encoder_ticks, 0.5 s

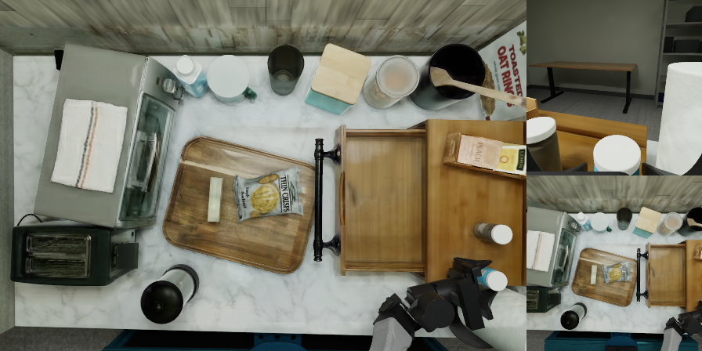R joints -48 116 65 53 28 -2, 320 -470 184, 25 -97 5, -97 -25 0, 61. Camera 510 38 1059, 4 1 -100, 1 -100 -1
1506,3363,2792,2654,2363,2031,61

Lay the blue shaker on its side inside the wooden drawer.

1506,3365,2794,2643,2365,2031,29
